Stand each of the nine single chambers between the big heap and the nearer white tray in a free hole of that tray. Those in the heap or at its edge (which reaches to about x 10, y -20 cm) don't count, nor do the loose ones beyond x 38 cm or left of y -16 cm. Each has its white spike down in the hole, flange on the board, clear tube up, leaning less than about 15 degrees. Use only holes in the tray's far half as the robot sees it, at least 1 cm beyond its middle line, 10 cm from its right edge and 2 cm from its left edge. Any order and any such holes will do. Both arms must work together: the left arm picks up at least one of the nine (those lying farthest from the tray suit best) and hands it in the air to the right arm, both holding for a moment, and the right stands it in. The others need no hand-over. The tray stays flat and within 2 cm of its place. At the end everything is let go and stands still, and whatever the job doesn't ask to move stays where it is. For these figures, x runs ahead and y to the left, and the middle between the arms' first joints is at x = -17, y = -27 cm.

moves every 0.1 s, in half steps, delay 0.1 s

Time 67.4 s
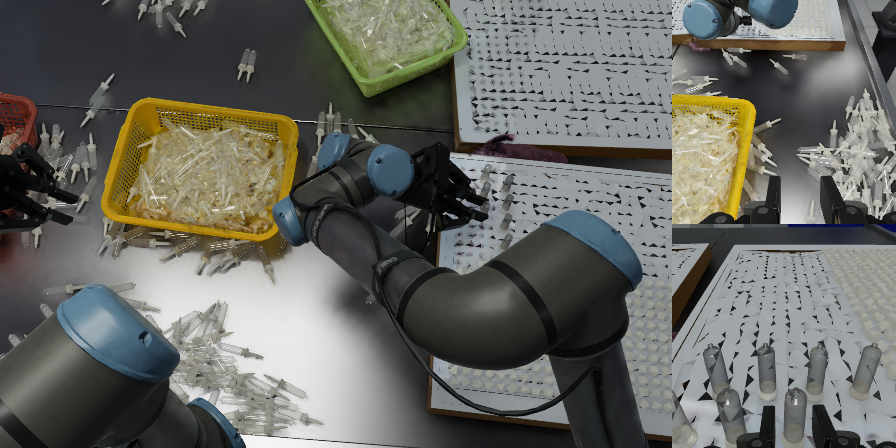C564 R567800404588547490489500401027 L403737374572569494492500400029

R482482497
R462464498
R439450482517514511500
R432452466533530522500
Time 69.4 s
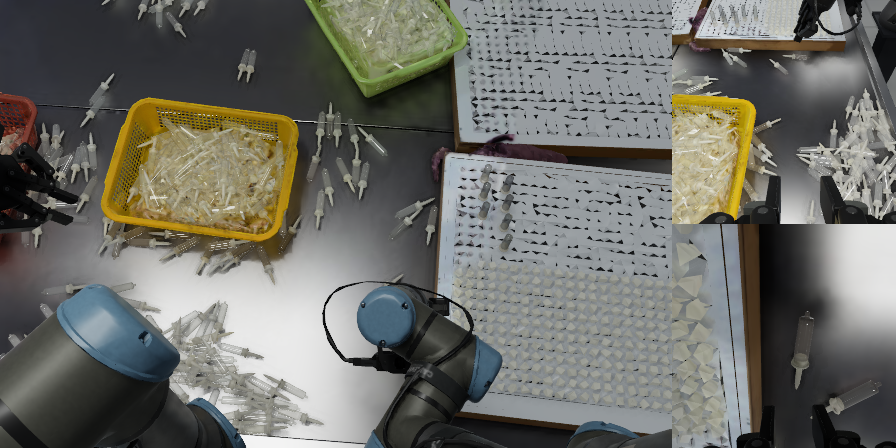C564 R530796357520591537402517510027 L403737374572569494492500400029

R493512488506506506500
R498506494
hold
hold
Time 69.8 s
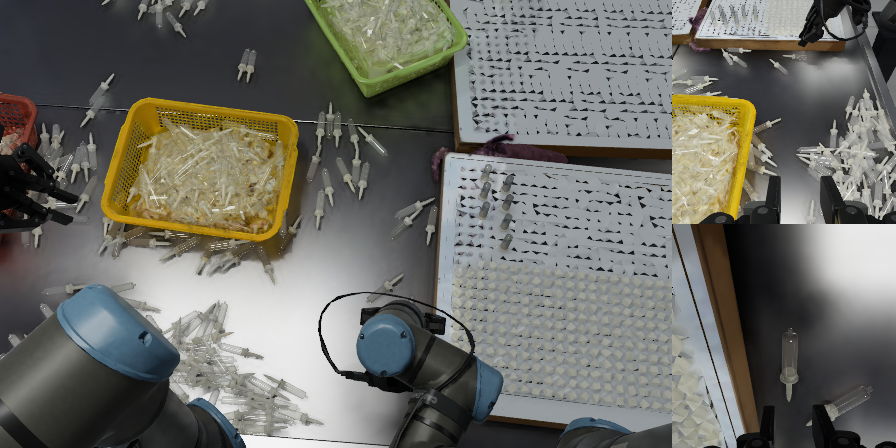C564 R529798354518589541402512516027 L403737374572569494492500400029

hold
R504514502
R508528501
R512550501
R512560501
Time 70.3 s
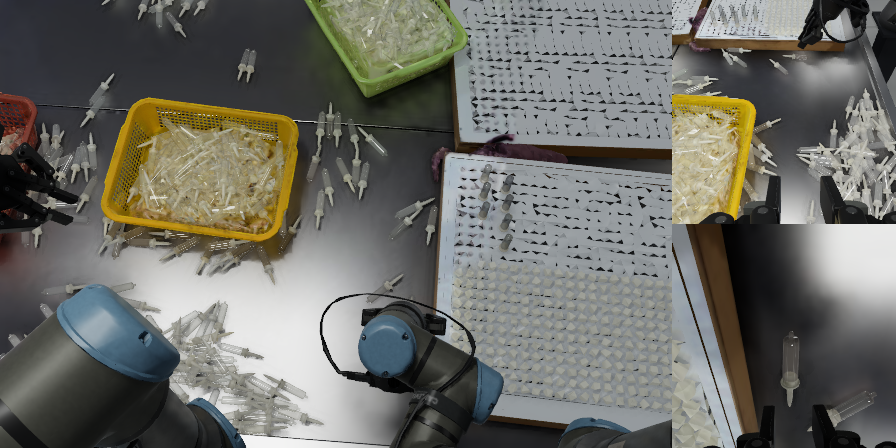C564 R530801355518589541402512516027 L403737374572569494492500400029

R508560499
R506554500
R502540498
R502534500
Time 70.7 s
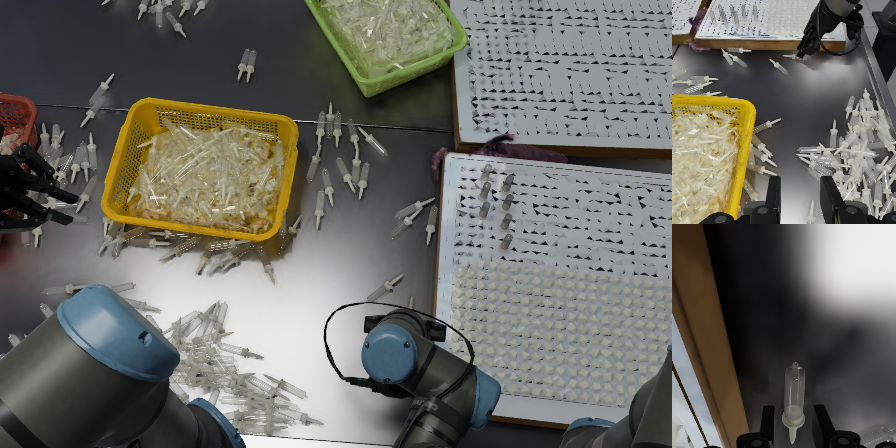C564 R531811355518589541402512516027 L403737374572569494492500400029

R502518500500500500473
R502512500500500500473
R502504498500500500474
R502502498500500500488
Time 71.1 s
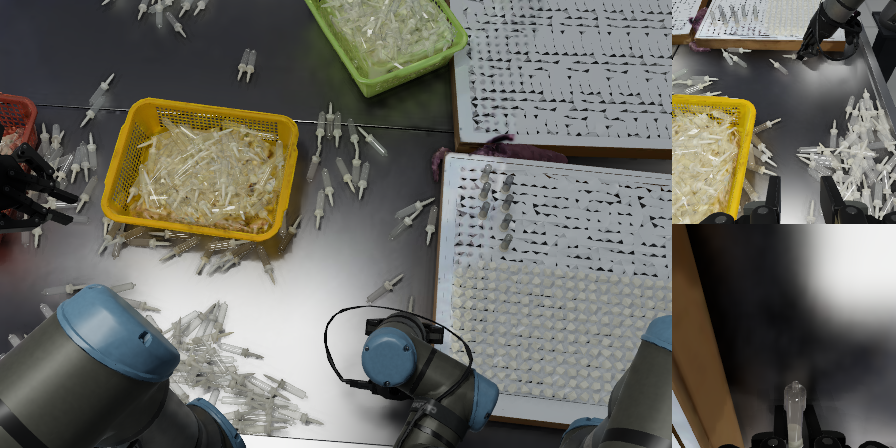C564 R531814355518589542402512516012 L403737374572569494492500400029

R502502498500500498488
R502502498500500498488
hold
hold
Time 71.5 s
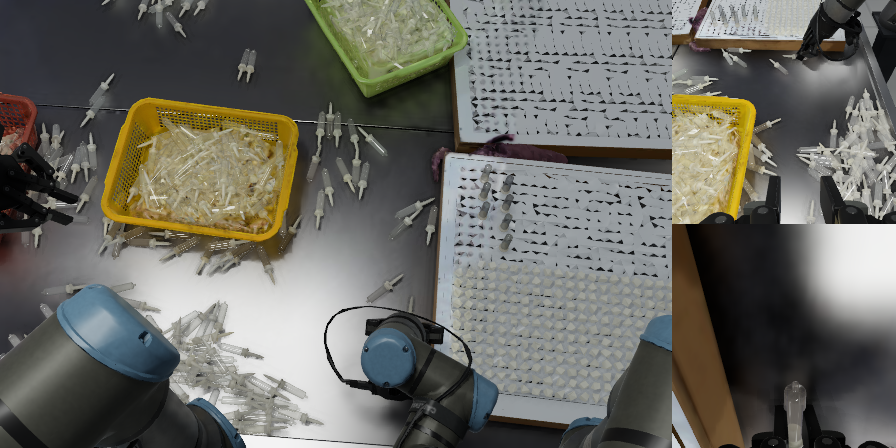C564 R531814355518589542402512516012 L403737374572569494492500400029

hold
R500478498496498498490
R500454498494496496490
R502424502475480484490
R506416504456466471490
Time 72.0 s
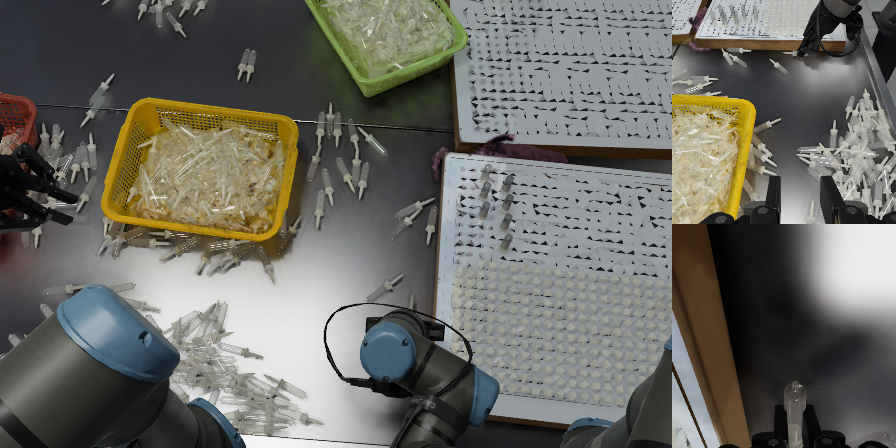C564 R531809355519590539402515513012 L403737374572569494492500400029

R515410513444456463490
R521414521442456464490
R534426538444456463490
R541438548441454462490
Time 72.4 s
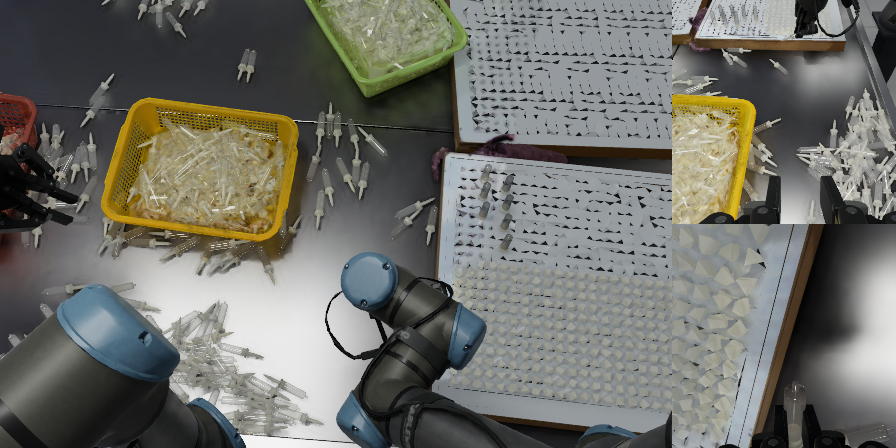C564 R534793357532593515409535480012 L403737374572569494492500400029

R552458559441454462490
R556470563441454462490
R560486568443456461490
R560492568443456461490
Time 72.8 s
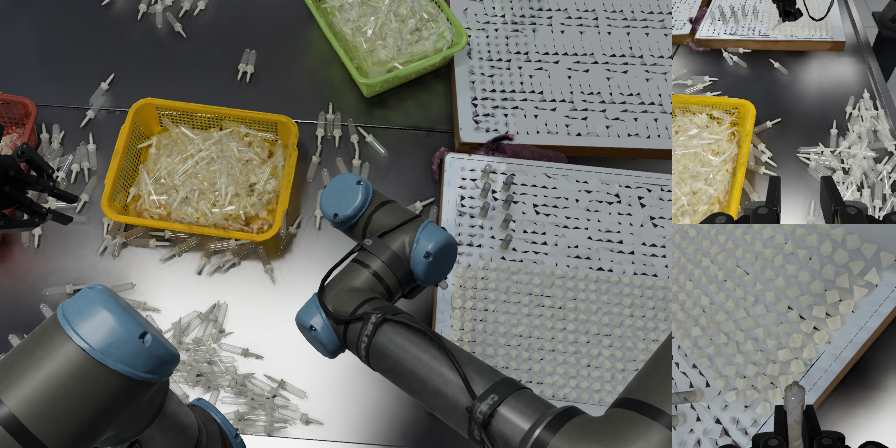C564 R543786368553584494430540441012 L403737374572569494492500400029

R561500572443456461490
R561502572441454462490
R561506572441454462490
R559508570441454462490
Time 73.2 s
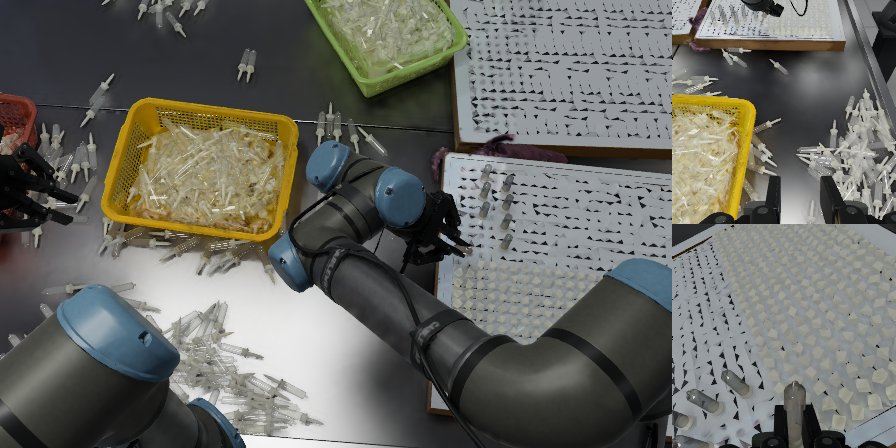C564 R554785380575564485459527413012 L403737374572569494492500400029

R552516563448460465490
R546518557454464469490
R535520544471478480490
R528520534485488489490
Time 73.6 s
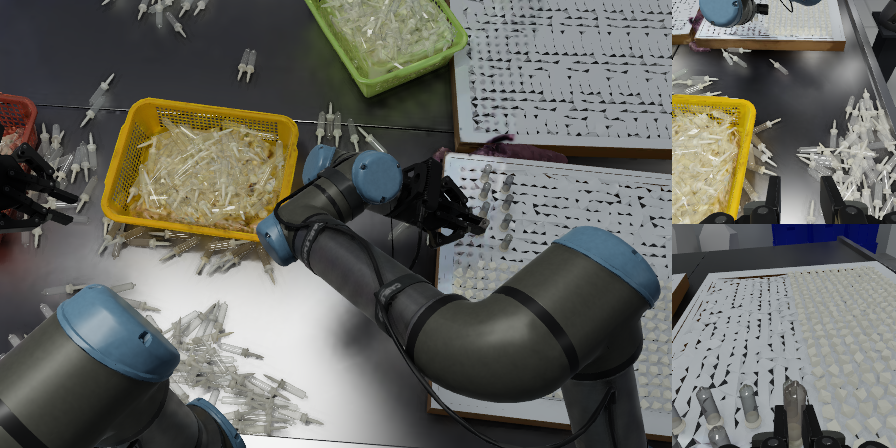C564 R563788391590542488486503401012 L403737374572569494492500400029

R515514517
R506506508
hold
hold
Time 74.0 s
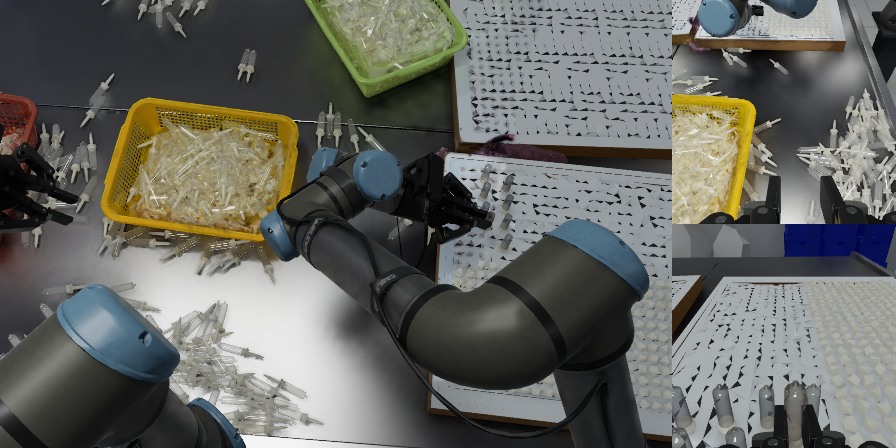C564 R566790394591539490489499401012 L403737374572569494492500400029

R500506502
R498510502
R498516502
R500516502
R500518500
R502518500
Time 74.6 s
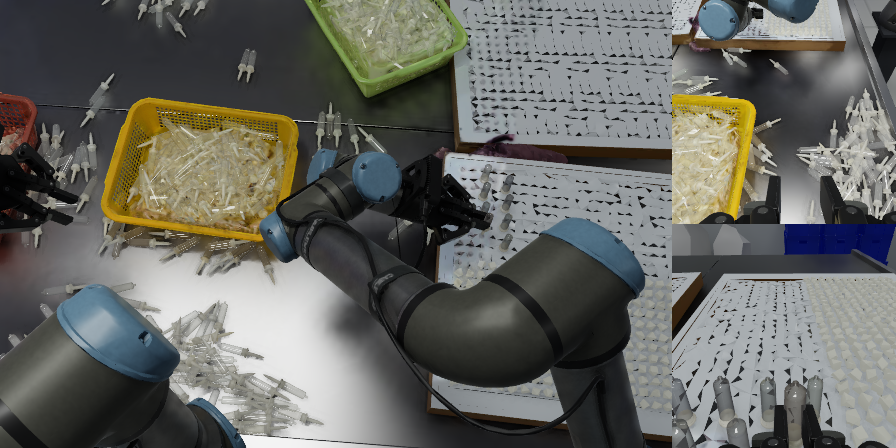C564 R565792395591539490489500401012 L403737374572569494492500400029

R502520498
R502522500
R502524500
R500524500
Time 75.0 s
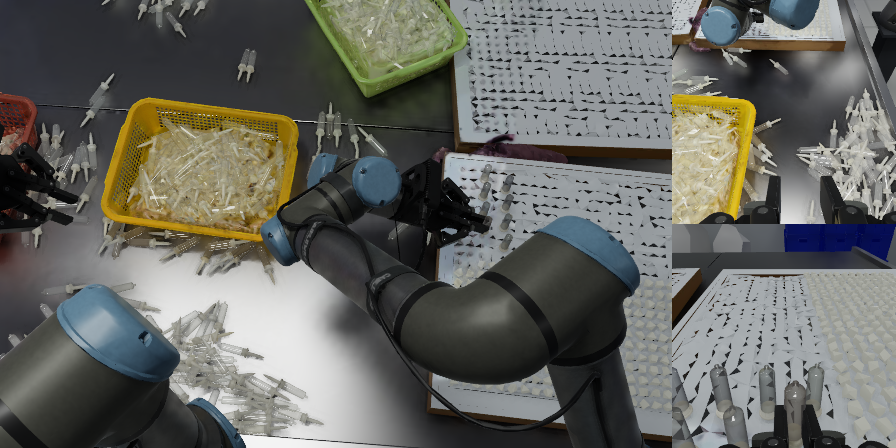C564 R566795395591539490489500401012 L403737374572569494492500400029

R502522500
R502520498
R502514498500500500515
R502510498500500500515
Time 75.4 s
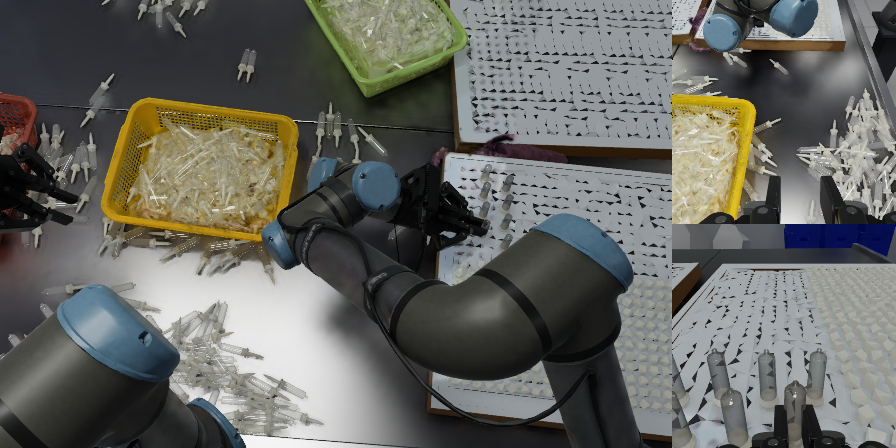C564 R566799395591539490489500401012 L403737374572569494492500400029

R500504500500500500515
R500504500500500500506
hold
hold
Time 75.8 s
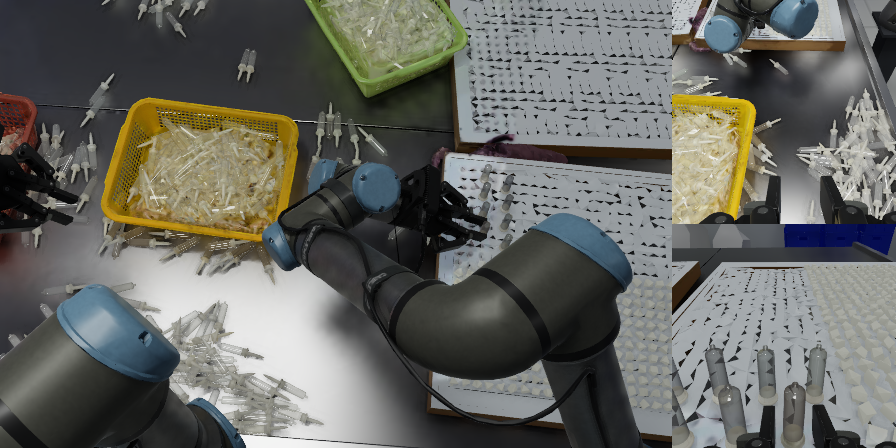C564 R566800395591540490489500401027 L403737374572569494492500400029

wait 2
R480480499
R458462499
R439450494522520507500
R437456490547540513500
R439464484567556520506
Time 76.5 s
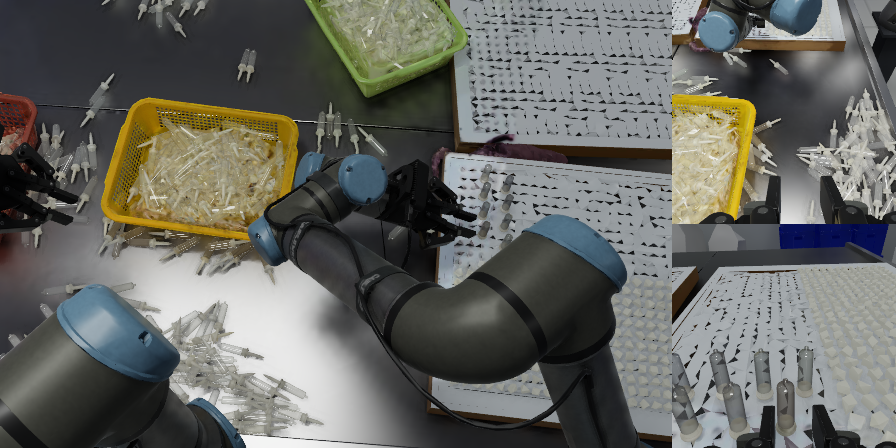C564 R558794394590542487483506402027 L403737374572569494492500400029

R443472480569558520506
R444480475571558520506
R444484473571560520500
R446488469571558520500
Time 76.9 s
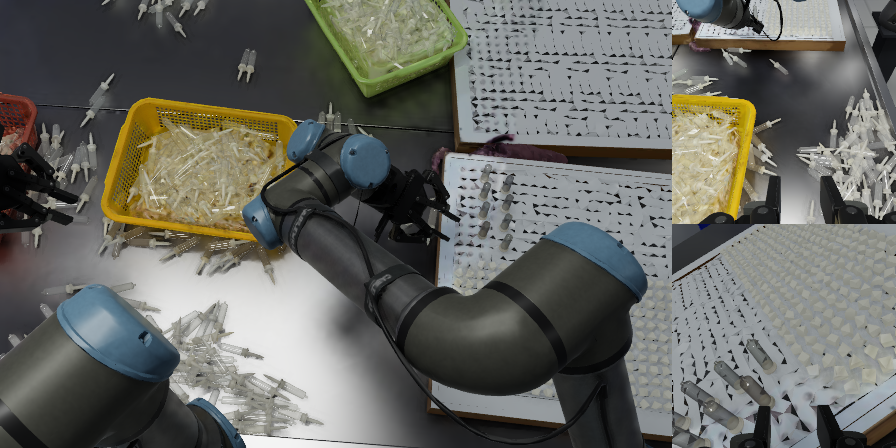C564 R548790390577560478447541425033 L403737374572569494492500400029

R446492467571558520500
R448496465571558520500
R446498465571560522500
R448502465571560522500
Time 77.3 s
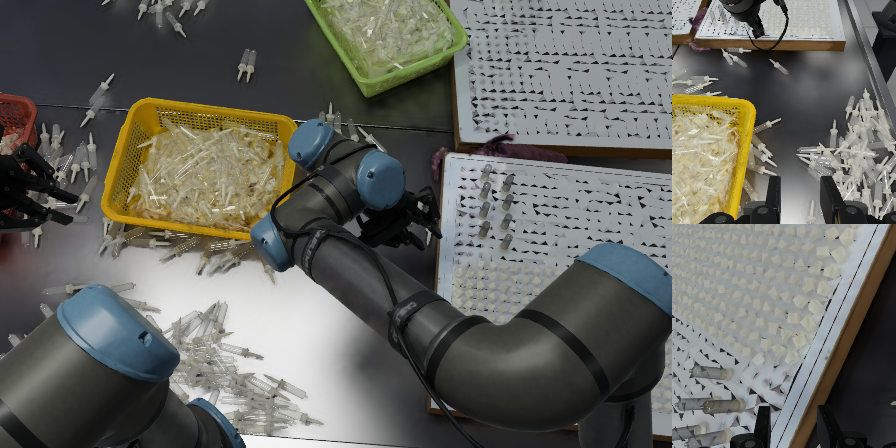C564 R539789384561577484422556473033 L403737374572569494492500400029

R448504465571560522500
R450510465569560520500
R450510467569558520500
R452518469571560520500
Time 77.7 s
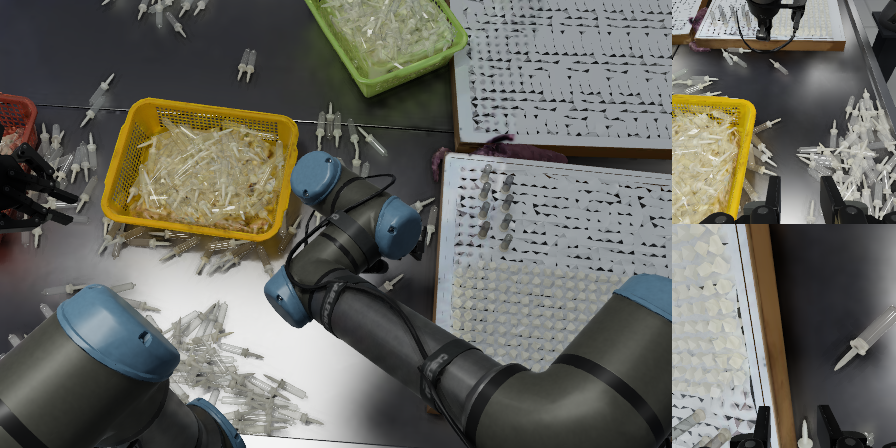C564 R529791378547588501415545528033 L403737374572569494492500400029

R452520469571560520500
R458524475565554518500
R465524478557548516500
R475522486541532511500
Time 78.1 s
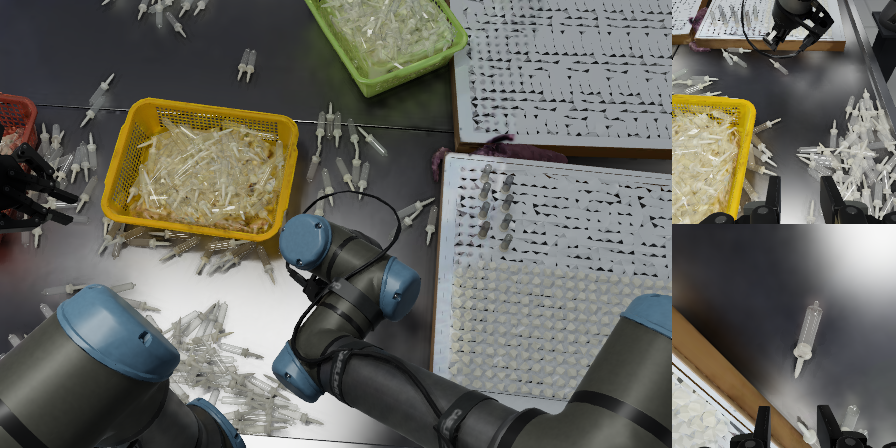C564 R522795373541588523430515570033 L403737374572569494492500400029

R481518487525520508500
R490510493510508503500
R496504496
hold
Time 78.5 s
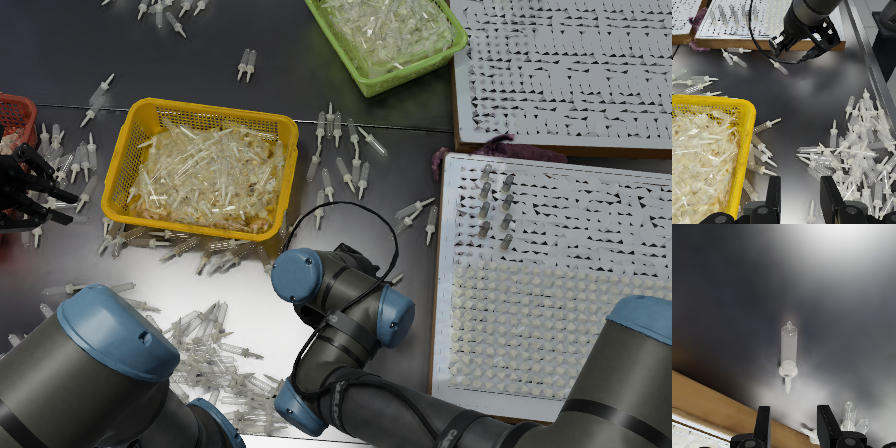C564 R519798371541586531439500579033 L403737374572569494492500400029

hold
hold
R500514500
R500528500
R502550500
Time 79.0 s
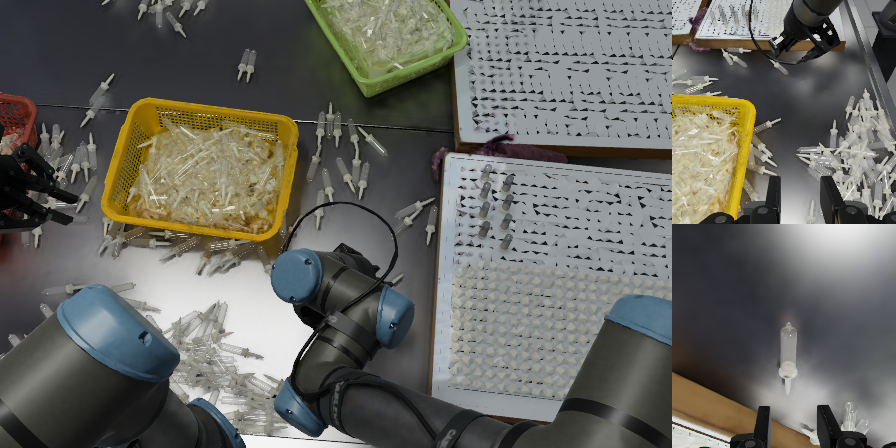C564 R519799371541586531439500579033 L403737374572569494492500400029

R502558500
R502560500
R500552500
R500540500
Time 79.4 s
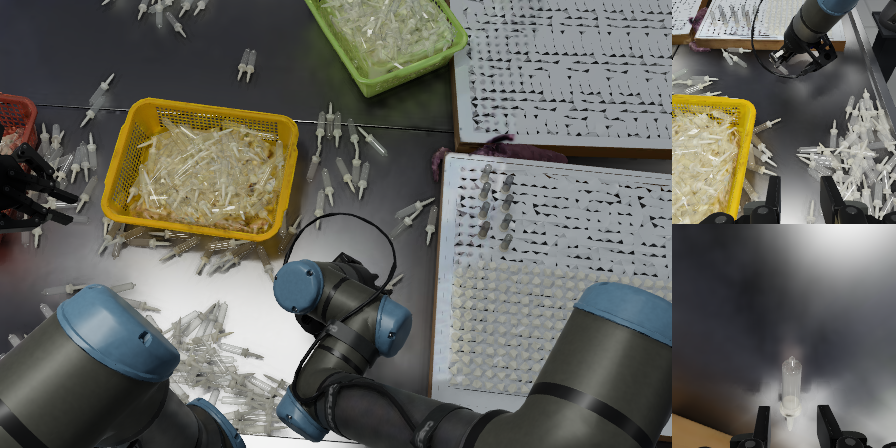C564 R519809371541586531439500579033 L403737374572569494492500400029

R500532500
R502518500500500500467
R502508500500500500467
R502502498500500500468
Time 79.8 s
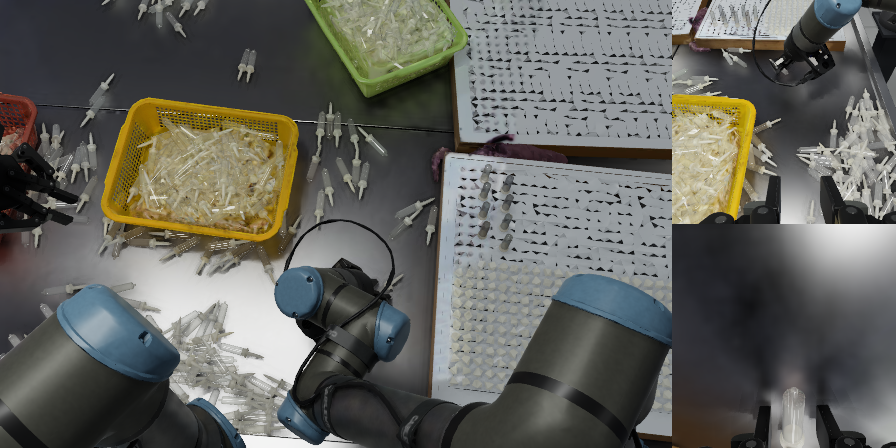C564 R519814371541586531439500579024 L403737374572569494492500400029

R500500500500500500485
R500500500500500500488
R500500500500500500488
R500476500496496498488
R500452500492494497490
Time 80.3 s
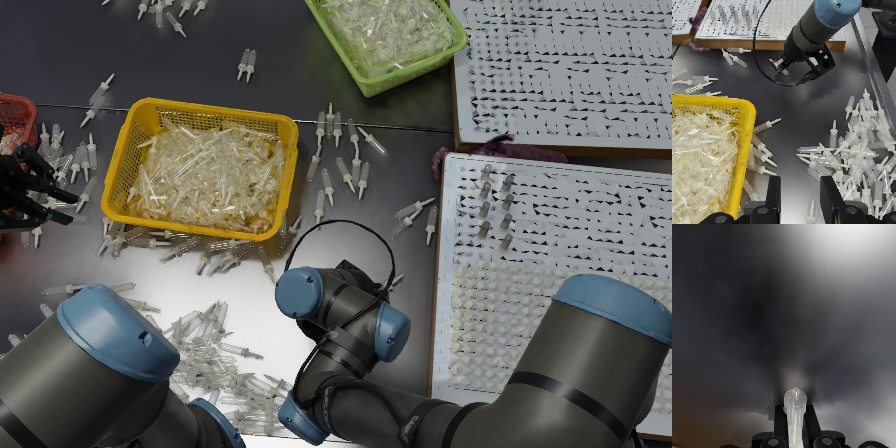C564 R519814371541586531439500579012 L403737374572569494492500400029

R500428500469472492490
R502426500449454487490
R510424501435440484490
R514426503435440482490
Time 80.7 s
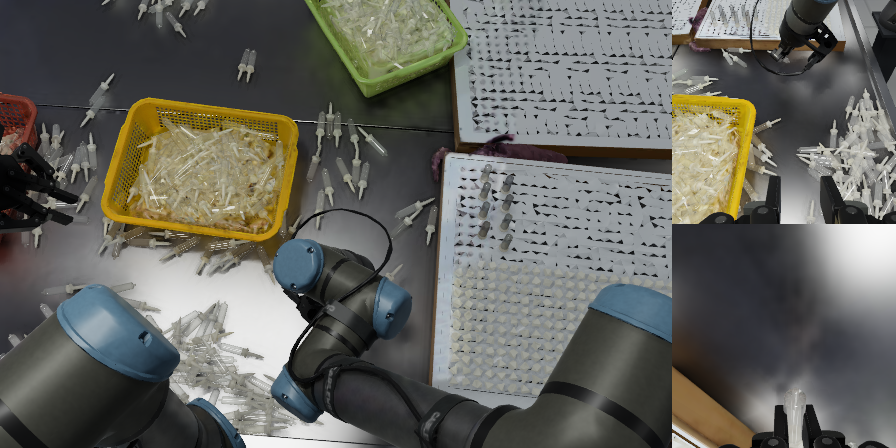C564 R519803370541589520426520564012 L403737374572569494492500400029

R529430508435440482490
R535434512433438482490
R551448515433440482490
R557456518433440482490
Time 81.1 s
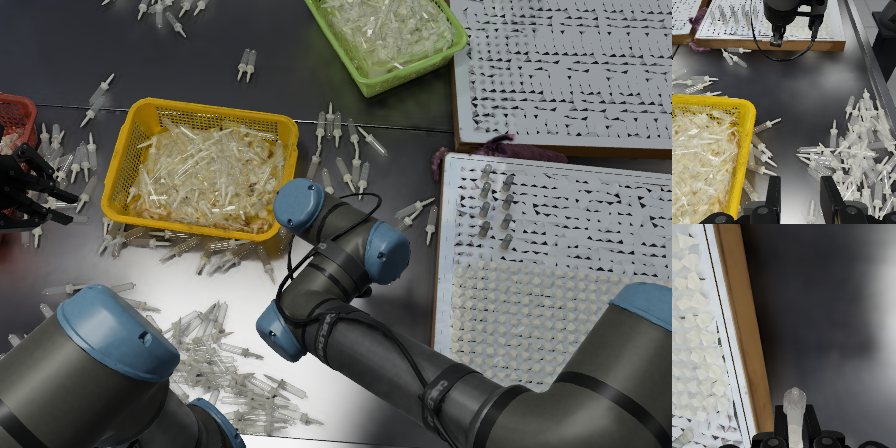C564 R525790372548588500414547517012 L403737374572569494492500400029

R567472520435440482490
R570480524433438482490
R574492523433438482490
R574496525433440482490
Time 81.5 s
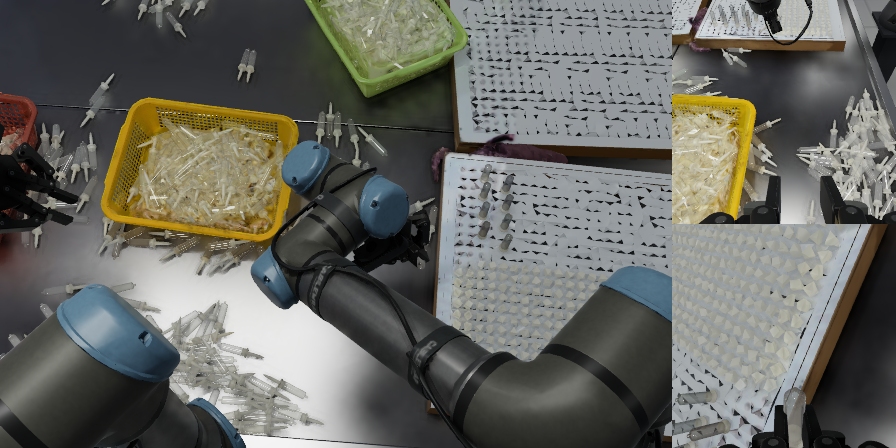C564 R537785375561578485424553463012 L403737374572569494492500400029

R574502525435440482490
R572502526435440482490
R572506526435440482490
R572508526433440482490
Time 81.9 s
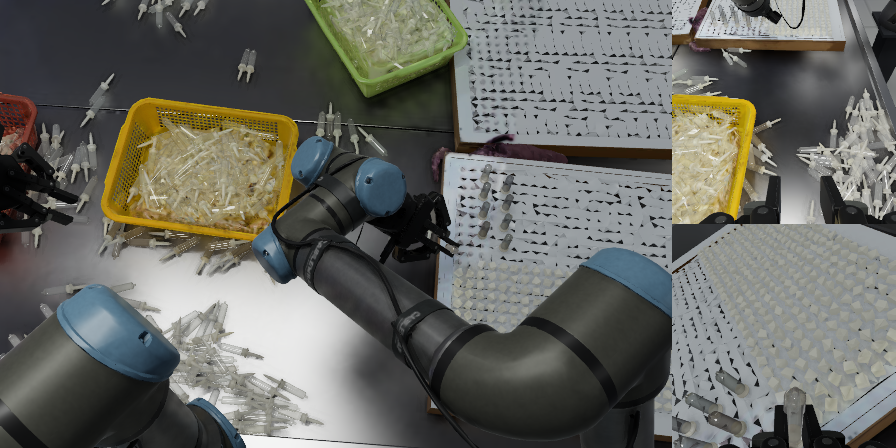C564 R550785379576563482452535420012 L403737374572569494492500400029

R566514524439444484490
R559516520445448485490
R547518515467468490490
R539518514482484495490
